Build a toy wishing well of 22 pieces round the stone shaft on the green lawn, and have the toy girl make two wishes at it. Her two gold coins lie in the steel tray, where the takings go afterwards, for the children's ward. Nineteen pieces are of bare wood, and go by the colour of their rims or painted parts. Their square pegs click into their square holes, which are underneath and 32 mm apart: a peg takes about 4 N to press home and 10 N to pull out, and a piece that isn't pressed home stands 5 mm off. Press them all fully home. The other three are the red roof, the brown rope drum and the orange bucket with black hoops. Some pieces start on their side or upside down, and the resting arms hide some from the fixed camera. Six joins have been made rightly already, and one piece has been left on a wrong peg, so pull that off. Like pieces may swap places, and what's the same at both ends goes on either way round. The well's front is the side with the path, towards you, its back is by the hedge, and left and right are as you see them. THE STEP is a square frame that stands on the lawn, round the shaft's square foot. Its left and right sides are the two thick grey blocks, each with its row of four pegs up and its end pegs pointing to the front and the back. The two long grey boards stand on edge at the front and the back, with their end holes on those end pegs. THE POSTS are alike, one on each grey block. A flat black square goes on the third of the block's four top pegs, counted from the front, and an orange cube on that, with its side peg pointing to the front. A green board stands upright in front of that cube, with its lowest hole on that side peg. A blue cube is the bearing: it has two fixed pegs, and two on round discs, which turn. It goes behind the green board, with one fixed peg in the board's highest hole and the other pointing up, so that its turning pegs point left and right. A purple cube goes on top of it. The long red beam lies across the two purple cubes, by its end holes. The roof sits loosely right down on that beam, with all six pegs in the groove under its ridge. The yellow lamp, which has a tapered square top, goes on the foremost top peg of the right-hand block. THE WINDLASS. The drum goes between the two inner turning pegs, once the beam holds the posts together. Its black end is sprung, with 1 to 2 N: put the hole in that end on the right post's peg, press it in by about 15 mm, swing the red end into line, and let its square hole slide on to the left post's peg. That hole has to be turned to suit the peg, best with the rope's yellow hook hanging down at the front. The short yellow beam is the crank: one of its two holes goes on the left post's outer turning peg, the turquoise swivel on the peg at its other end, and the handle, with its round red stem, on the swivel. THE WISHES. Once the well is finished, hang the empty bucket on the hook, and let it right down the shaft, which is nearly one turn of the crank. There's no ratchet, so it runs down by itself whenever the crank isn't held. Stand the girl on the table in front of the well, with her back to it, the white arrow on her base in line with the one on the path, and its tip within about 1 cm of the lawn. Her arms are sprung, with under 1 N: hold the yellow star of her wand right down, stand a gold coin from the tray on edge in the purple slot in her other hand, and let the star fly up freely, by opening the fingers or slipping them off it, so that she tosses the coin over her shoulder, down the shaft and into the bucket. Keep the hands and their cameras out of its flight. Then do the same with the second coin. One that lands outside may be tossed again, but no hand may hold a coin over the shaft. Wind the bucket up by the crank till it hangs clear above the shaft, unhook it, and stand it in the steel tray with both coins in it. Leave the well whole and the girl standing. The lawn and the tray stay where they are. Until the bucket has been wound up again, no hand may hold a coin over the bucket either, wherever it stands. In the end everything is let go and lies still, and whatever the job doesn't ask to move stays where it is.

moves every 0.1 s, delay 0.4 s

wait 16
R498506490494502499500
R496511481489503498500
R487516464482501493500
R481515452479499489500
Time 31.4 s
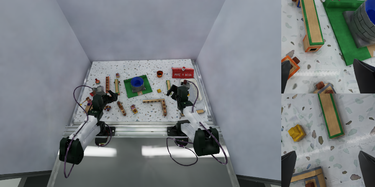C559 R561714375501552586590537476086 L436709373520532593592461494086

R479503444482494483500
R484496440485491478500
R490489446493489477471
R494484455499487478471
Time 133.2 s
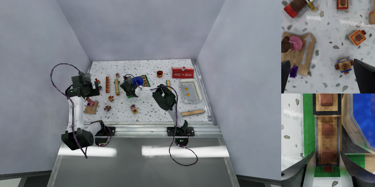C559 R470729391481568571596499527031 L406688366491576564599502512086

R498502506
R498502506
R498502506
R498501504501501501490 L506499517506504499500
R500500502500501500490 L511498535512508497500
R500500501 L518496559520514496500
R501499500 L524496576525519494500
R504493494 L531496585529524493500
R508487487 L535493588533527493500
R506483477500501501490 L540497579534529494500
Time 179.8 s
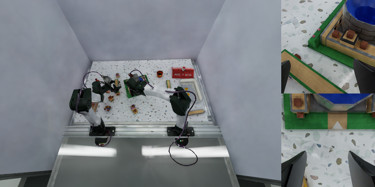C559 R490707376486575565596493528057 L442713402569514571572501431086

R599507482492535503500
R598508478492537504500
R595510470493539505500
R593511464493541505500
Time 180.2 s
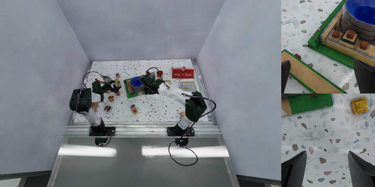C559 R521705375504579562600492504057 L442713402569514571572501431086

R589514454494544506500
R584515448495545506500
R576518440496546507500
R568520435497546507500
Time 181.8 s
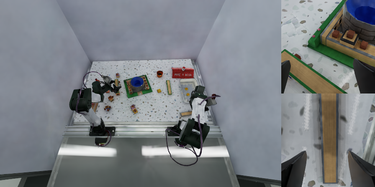C559 R600720340551585508514501401057 L442713402569514571572501431086

R494509492498498503500
R494509492498498503500
R493509492497498502500
R493509492497498502500
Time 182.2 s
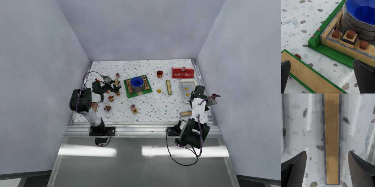C559 R600720340552585509514502401057 L442713402569514571572501431086

R493509492497498502500
R494509491497498502500
R494509492497498502500
R494509492497498502500
R494509492497498502500
R494509491497498502500
R494509491497498502500
R494507492498498502500
R495505494
R495505495
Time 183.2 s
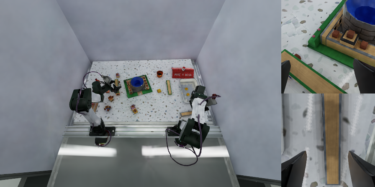C559 R600720340552585509514502401057 L442713402569514571572501431086

R495505495
R495505495
R495505495
R495505495
R496504496
R497502497
R498501498
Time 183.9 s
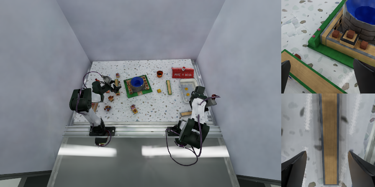C559 R600721339551586508514501401057 L442713402569514571572501431086

R499500498
hold
hold
hold
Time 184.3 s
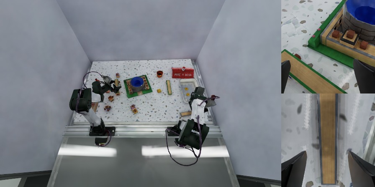C559 R599722339550586509515501401057 L442713402569514571572501431086

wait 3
R501507502
R502514506500499500500
R503521507
R505524508
R507521508
R508519507
R507516506502500499500
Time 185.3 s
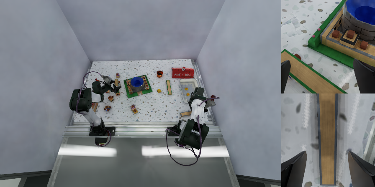C559 R599724338550586508516500401057 L442713402569514571572501431086

R506514504
R504511503500500500500
R503509501500501500500
R503504503
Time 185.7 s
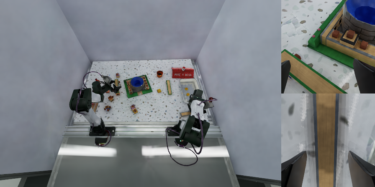C559 R599731338549587507516499401057 L442713402569514571572501431086

R503501503502501499500
R503500504
R503500504
R502500504
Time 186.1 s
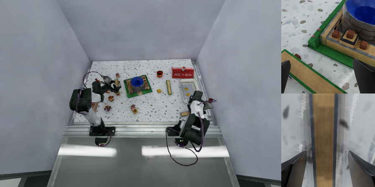C559 R600734338549587507516498401057 L442713402569514571572501431086

R502500503
R502500503
R502500503
R502500503
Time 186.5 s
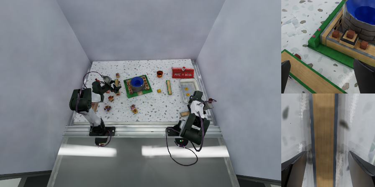C559 R600734338549587507516499401057 L442713402569514571572501431086

R502500503
R502500503
R502500502
hold
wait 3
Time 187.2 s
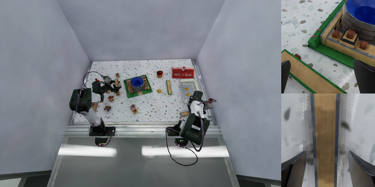C559 R600734338549587508516500401057 L442713402569514571572501431086

R500500500500500500460
R500500500500500500460
R500500500500500500460
R500500499499500500469
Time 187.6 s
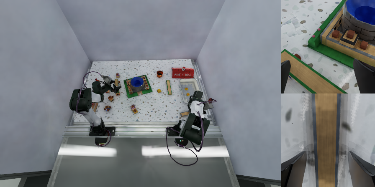C559 R600734339549587508516500401057 L442713402569514571572501431086

R500500499499500500469
R500500499499500500469
hold
hold
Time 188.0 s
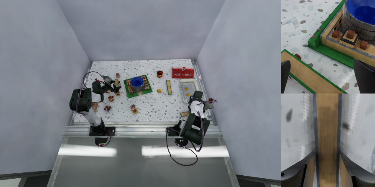C559 R600734339549586508516500401031 L442713402569514571572501431086

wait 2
R499490498498500501490 L504501499495501500500
R499480497497499501490 L508503499490503500500
R498467500496496501490 L517504495482506500500
R498457504497493501490 L524499492478508500500
R496452511497484500490 L532493484475510500500
R492453514497477499490 L536492475472512501500
R487462519497471499490 L536489466471513502500
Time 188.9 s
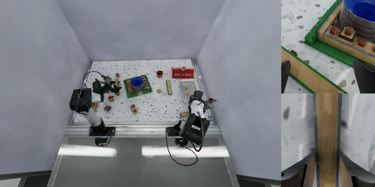C559 R600733338548587506516498401031 L444715402569518570571496430086

R485469522497468498490 L535485459470513503500
R484477524497466498490 L532478450471513504460
R484481526497465497490 L531473444471514504460
R482484529497462496490 L528467436473514505463
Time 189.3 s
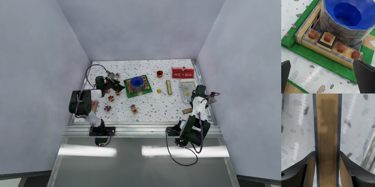C559 R600720342549587511528497404031 L453712400576531557564481425086

R481486532498459495490 L525463432473514506490
R477489536499455494490 L523461433477513505494
R475490540501451492490 L521459437481511505500
R471490544502448490490 L522473453487508504500
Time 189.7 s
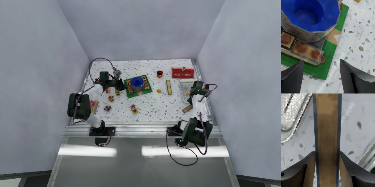C559 R596714347545587522556492418031 L464704389581545537554464424046

R468491546503446489490 L525486467490505503500
R465494545504446488490 L522499480494503502500
R462496544505446487490 L519505489496502501500
R458498541506446487490 L511504496
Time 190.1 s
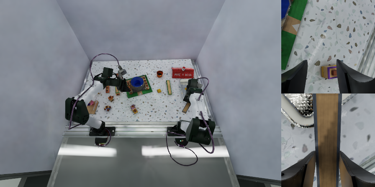C559 R589714354536587534585485449031 L473692374583553517545453424038

R455500538506446486490 L505504501
R452500535507446486490 L502505502
R449498534509446486490 L501505501
R445495531511446487490 L500505501
